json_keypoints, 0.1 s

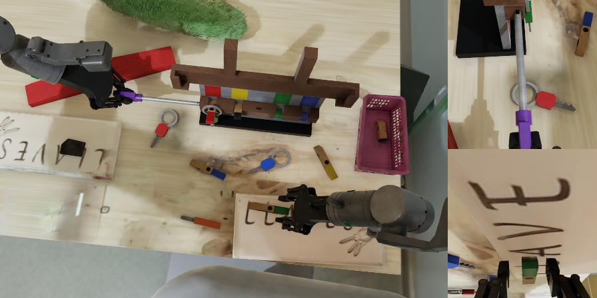R 252 -45 33, 1 57 -82, -100 0 -1, 35. L 411 293 92, 4 -71 -70, -100 -7 1, 10. Camera 130 53 841, 27 5 -96, 17 -99 0
{"right": {"points": [250.7, -112.4, 132.4, 279.2, -44.6, 33.6, 224.0, -44.5, 33.2]}, "left": {"points": [405.9, 378.1, 176.5, 395.9, 292.1, 92.1, 425.9, 294.0, 91.9]}}

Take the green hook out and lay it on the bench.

{"right": {"points": [249.6, -112.6, 131.6, 277.7, -44.9, 32.5, 221.5, -44.8, 32.5]}, "left": {"points": [406.0, 378.3, 176.3, 400.6, 292.4, 92.0, 421.5, 293.8, 91.9]}}
